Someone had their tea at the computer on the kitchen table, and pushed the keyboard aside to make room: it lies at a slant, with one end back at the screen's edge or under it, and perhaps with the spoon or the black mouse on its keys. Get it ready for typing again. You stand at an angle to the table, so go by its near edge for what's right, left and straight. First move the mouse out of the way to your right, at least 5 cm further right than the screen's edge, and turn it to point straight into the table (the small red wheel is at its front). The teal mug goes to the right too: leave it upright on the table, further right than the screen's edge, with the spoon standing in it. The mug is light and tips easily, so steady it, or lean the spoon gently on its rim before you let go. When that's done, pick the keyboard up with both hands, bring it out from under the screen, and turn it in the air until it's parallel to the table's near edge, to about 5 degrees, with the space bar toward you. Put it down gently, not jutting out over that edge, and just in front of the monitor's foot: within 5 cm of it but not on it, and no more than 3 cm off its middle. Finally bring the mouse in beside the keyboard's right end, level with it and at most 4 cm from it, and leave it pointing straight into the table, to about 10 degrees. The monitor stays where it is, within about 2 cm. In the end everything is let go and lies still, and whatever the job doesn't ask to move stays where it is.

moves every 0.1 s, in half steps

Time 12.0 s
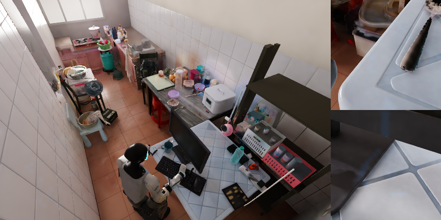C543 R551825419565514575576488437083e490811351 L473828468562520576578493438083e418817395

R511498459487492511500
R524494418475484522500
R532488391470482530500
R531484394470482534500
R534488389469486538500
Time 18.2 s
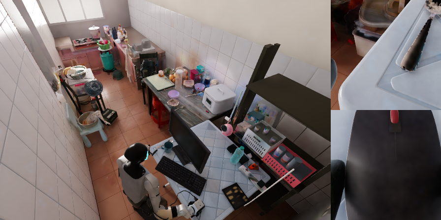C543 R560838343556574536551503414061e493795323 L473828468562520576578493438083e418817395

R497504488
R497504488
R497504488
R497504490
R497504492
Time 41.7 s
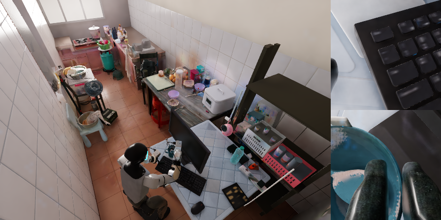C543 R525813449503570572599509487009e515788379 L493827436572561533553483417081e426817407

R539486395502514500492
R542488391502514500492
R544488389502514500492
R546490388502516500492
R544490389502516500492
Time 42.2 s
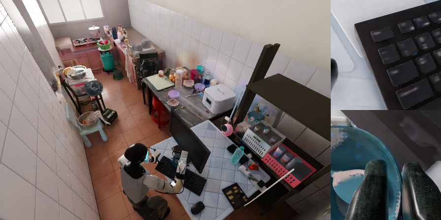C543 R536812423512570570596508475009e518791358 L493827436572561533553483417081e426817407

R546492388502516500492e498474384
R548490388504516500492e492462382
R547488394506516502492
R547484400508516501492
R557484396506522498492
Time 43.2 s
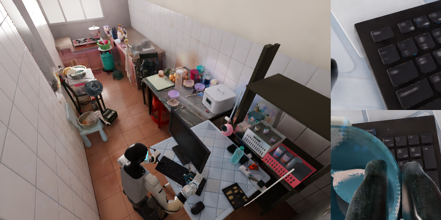C543 R560811378541569560577509437008e510784328 L493827436572561533553483417081e426817407

R588514389494574500492
R586516388494574502492
R582518386492574503492
R578520384492574503492
R572522389490570505492
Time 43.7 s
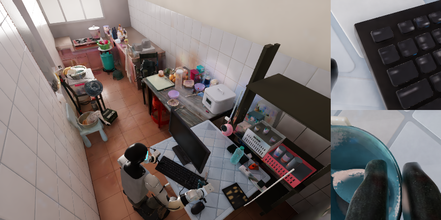C543 R579813359565569531535509407008e513786333 L493827436572561533553483417081e426817407

R568522389490568505492
R559524398490560505492
R549524406488554505492
R533530425488538505492
R520538438488528505492
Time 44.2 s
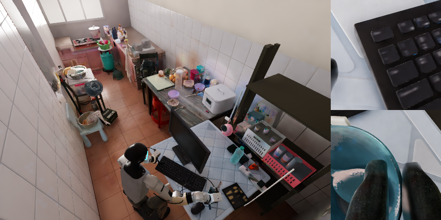C543 R591817345570571505499509400008e518784340 L493827436572561533553483417081e426817407

R507542453488516503492
R504538468490510501492
R498532476492504501492
R496532478492504501492
R497520480492502501492
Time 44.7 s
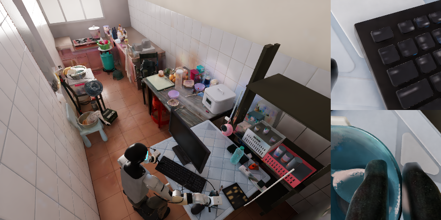C543 R592823343570571501493508401008e518785342 L493827436572561533553483417081e426817407

R497510480490502501492
R495508480490502503492
R495506480490502503492
R495506480492500503492
R495506482492500503492
R495506482492502503492
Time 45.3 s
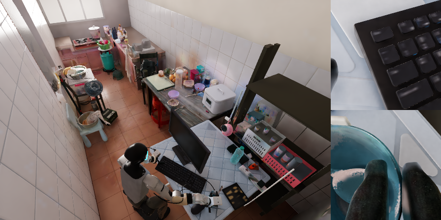C543 R592824342571571501494507400008e518785341 L493827436572561533553483417081e426817407

R495506486494502504492
R495506488494502504492
R495506492
R496506498
R496506498
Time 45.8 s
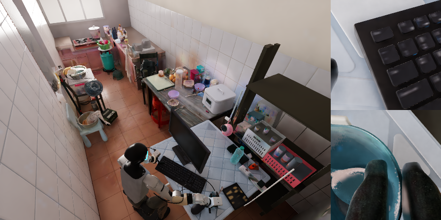C543 R592824341570571498493504400008e518785341 L493827436572561533553483417081e426817407

R496506498
R498506498
R498506500
R498506500
R498504500
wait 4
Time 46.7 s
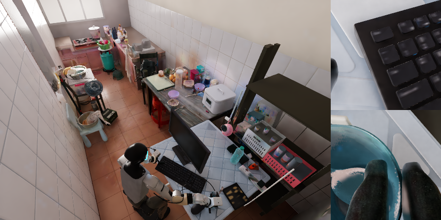C543 R592824341570571498493504400008e518784341 L493827436572561533553483417081e426817407

R498502500500500500540
R498500500500500500540
R506466506504498496540
R517428509505498490540
R511420513506496494531
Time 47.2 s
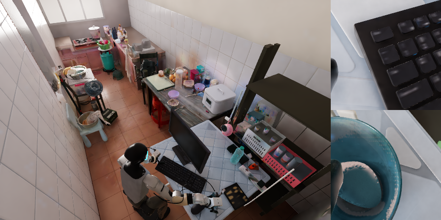C543 R591822339568574496493502400072e518784340 L493827436572561533553483417081e426817407

R505420520506492494516
R489436541508480495500
R476450560510466495500
R462464583514452495500
R451474600516442495500
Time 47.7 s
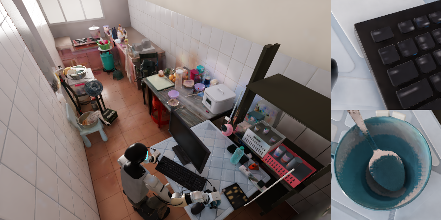C543 R585814348566574512513505401081e516783336 L493827436572561533553483417081e426817407

R444480610518438495500
R442478612520436495500
R445492604520436497500
R447508596518436499500
R459536575520440501500
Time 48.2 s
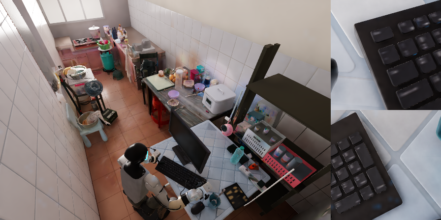C543 R571816368549572549555517418081e512785332 L493827436572561533553483417081e426817407

R470554558520442503500
R484564531516452503500
R489566519514458503500
R495550510510470501500
R496540504506478500500
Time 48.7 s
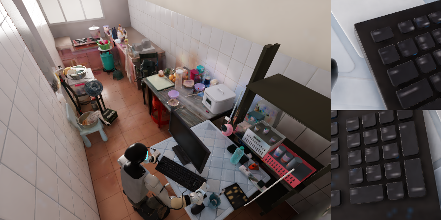C543 R567830375527567569577528443081e514787335 L493827436572561533553483417081e426817407

R498518500504488498500
R502502500504496498500
R504492504
R504490504
R504490506
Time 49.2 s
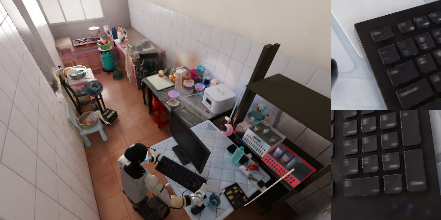C543 R566833375524567570579529445081e514787337 L493827436572561533553483417081e426817407

R506488506
R506490506
R504492504
R504494500
R502496500
hold
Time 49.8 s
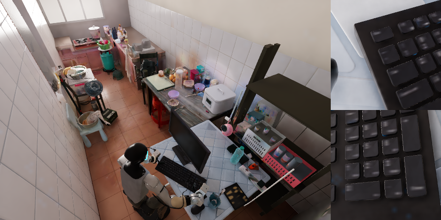C543 R567832375525566571579529445081e515788337 L493827436572561533553483417081e426817407

hold
R502506502 L510512497
R504514502 L522522494500502498500
R500528502 L520532493
R490540499 L514536493
R488536501 L508530495
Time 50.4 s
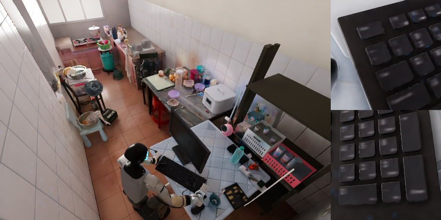C543 R567835376525565572579529446081e515789339 L496833434573561532552482417081e425817407

R492526501 L506522498
R492518501 L506512498
R490512505 L508508497
R485508511500498500500 L511504491500502500500
R483504517502496502500 L517498485498502498500
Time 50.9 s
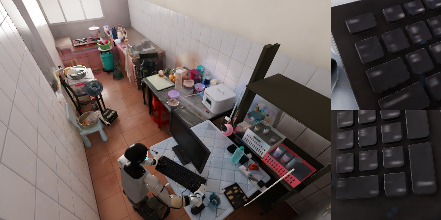C543 R565838376525566571579528446081e513791338 L497835433572561532552482417081e424817407

R487500517 L515496485498504496500
R489500515504498502500 L517494481498506494500
R489500517506496504500 L517492479496508494500
R487500517506496506500 L516492477496510494500
R487500517506496506500 L516492477494510494500
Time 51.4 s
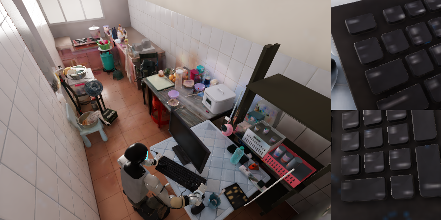C543 R564838377525566570579527446082e513791338 L498835433572561534553483417082e425817407

R487500517506496504500 L516492477494510494500
R487500515506496504500 L516492477496510494500
R487500515506496504500 L516492477493510492500
R487500515506496506500 L516492477493508492500
R487500517506496506500 L515492479493508492500
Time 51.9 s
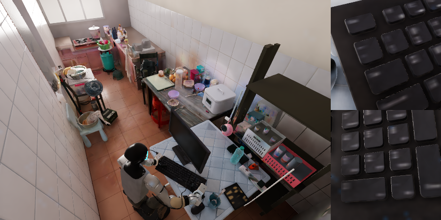C543 R564838377526566570579527445083e513791338 L498835433572561534553483417083e425817407

R487500515506496506500 L515492479496508494500
R489500515506496504500 L515492479496508494500
R489500515506494504500 L515492479496508494500
R489500515506494504500 L515492479496508494500
R489500513506496504500 L515492479496508494500
R489500515504496504500 L515492479496508494500
R489500515504494504500 L515492479496508494500
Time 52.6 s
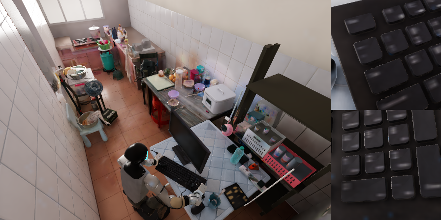C543 R564838377526566570579528445083e513791338 L498835433572561534553483417083e425817407

R489500515504496504500 L515492479496508494500
R489500513506494504500 L515492479494508494500
R489500515506494504500 L515492479496508494500
R491496515506494502500 L517488479495510492500
R493494517506494502500 L519484479495510490500
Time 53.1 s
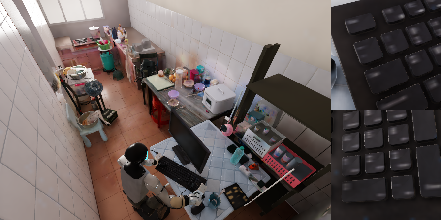C543 R564838377526566571579528445083e513791338 L498835433571561534553483417083e425817407

R493490519506494500500 L521482480495508490500
R495486520508494499500 L521476480497508488500
R495480520508494499500 L521472480497508488500
R495474518508494499500 L521466480497510488500
R495468518508494499500 L521462480495510490500
R495468518508494499500 L521460478493510488500
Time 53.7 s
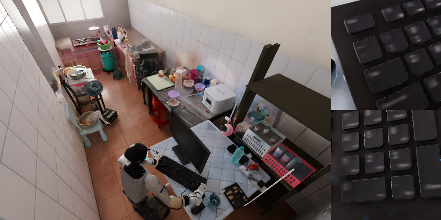C543 R565836377526566570579527445083e513790337 L498833433572561534553484416083e426817407

R493468521508494501500 L519462481493508488500
R493470521508494501500 L519462481495508488500
R493476519508494501500 L519468481495508488500
R493484519508494501500 L519474481493508488500
R493486517508494499500 L519478481493508488500
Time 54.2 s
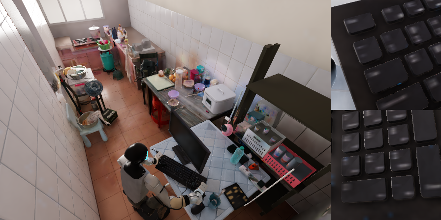C543 R565833377526566570579527445083e513789336 L498831433571561534553484417083e428817407

R493488517508494499500 L519480481493508488500
R493486519508494499500 L521480480495508488500
R495486518508494499500 L519480481495508488500
R495486518508494499500 L519480481495508488500
R493488519508494501500 L519480481495508488500
R493488517508494501500 L519480481495508488500
R493488517508494501500 L519480481495508488500
R493488517508494501500 L519480481495508488500
R493488517508494501500 L519480481495510488500
R493488519508494501500 L519480481495510488500
R487486519508496501500 L517478487495512488500
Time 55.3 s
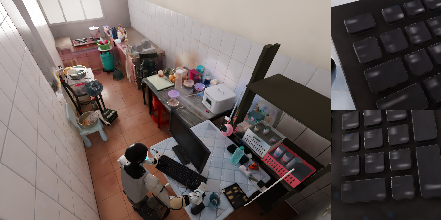C543 R565833377526566570579527445083e512789335 L498830433572561534553484417083e428817407

R481484519508498501500 L516476493495514488500
R470480526510502499500 L512474505493516490500
R462476531510504499500 L509474513493518490500
R454472535510506499500 L508476522493522490500
R455466537510508499500 L506480524493524490500
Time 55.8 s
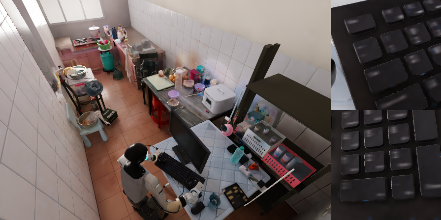C543 R558833378531567567574527438083e507792330 L497828440574560529546484413083e427815414

R451468538510508499500 L506480526491524491500
R451470538510508499500 L506480524491524489500
R449474538510508499500 L508482526491524489500
R447478538510508499500 L510480527491524489500
R447480538510506499500 L512478529491522487500
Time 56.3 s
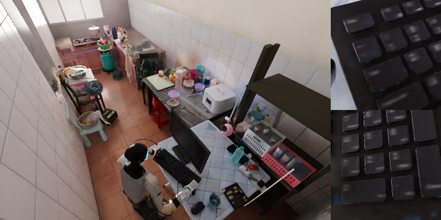C543 R549831382540567563566527430083e498798328 L495829449577562518535483408083e422810426

R447480540508506499500 L514478527493522486500
R445482540508506499500 L516480527493524486500
R443484540508508499500 L516480527495524488500
R443486540508506501500 L516482527495524488500
R443486542508506501500 L516482527495524488500
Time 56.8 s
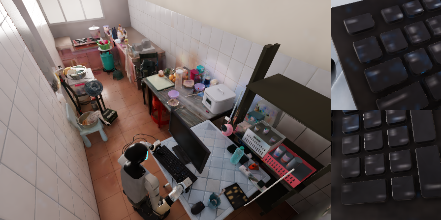C543 R540830385549566557556526422083e489804332 L494829459579561507524481405083e421803434

R441488544508504501500 L518482529495524488500
R441488546508504501500 L518482531497524490500
R441492550508504501500 L516486533497524490500
R440498552508504501500 L514492533497524490500
R446500554508500501500 L512494529497520490500
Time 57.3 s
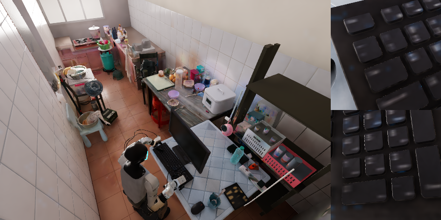C543 R531831390555567550546526415083e479809338 L495831469579561497511480403083e425797440

R454500551508498499500 L510496521497516490500
R465500547510494499500 L509494511499512490500
R471498544510492499500 L511488507499510490500
R477500540510490501500 L514488499499508490500
R478506534510490501500 L518490495499508488500
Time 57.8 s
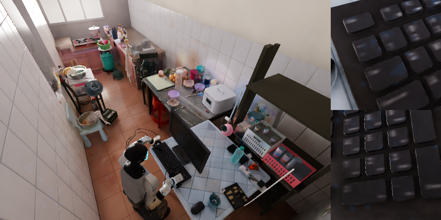C543 R528833393557566549545525414083e475810340 L493834473579561494508479403083e429795441

R480510529510490503500e499496490 L517492491499508488500
R480510529510490503500e499496490 L517494491499506490500
R480506529510490503500 L515496489498506494500
R478502528508492505500 L513498487496506496500
R480502524506492504500 L509500489496504498500
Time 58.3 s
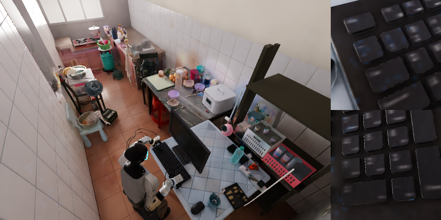C543 R528836393557566549545525414083e475809338 L493835473580560493507480402083e430795441

R481502519504492504500 L503502492498502500500
R481500519506492504500 L505502490
R483496519506492504500 L505500490
R483496521508494503500 L505500490
R485496521508494503500 L505500490496504498500
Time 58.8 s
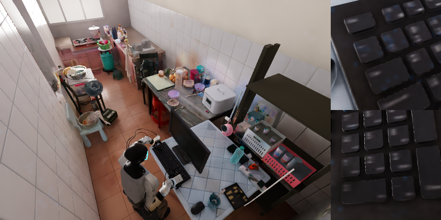C543 R527837393556567548545524414083e475809338 L493835473580560494507481402083e430795441

R485494521508494501500 L505500490496504498500
R485494521508494501500 L503500490496504498500
R487494521506494502500 L505500490
R487494519506492502500 L505500490
R487494519506492502500 L503500490
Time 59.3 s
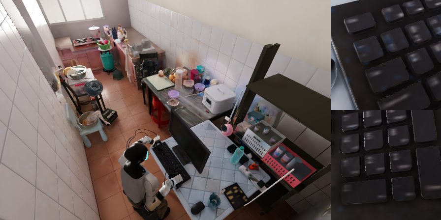C543 R527837393556567548545524414083e475809338 L493835473580560494507481402083e430795441

R485494521508494503500 L503500490
R485494521508494503500 L505500490
R487494519508494501500 L505500490
R487494519506494502500 L503500490
R493496509504496502500 L504498494496500500500
R498500498502496502500 L504498496498498500500
R501498492502498502500 L500496504
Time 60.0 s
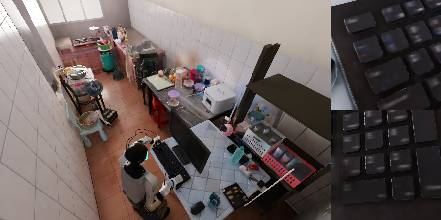C543 R527837393555567550546526415083e475809338 L494835473579561494508481402083e430795441

R505496486 L495492510498498500500
R507486485 L493482515
R509476481 L493470517
R525468460492502497500 L481452513
R542466437488502497500 L471436514502498496500
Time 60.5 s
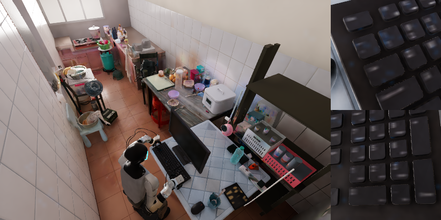C543 R529831390554566553548527417083e478808335 L491833472578562490505477403083e428794442

R556472412481502493500 L460430505500496494500
R559480402479502493500 L450432502495494492500
R562490389477504492500 L444434496493494492500
R566492385475504492500e520438436 L441434494493494490500
R568494379475506492500e514434443 L448438496495494490500
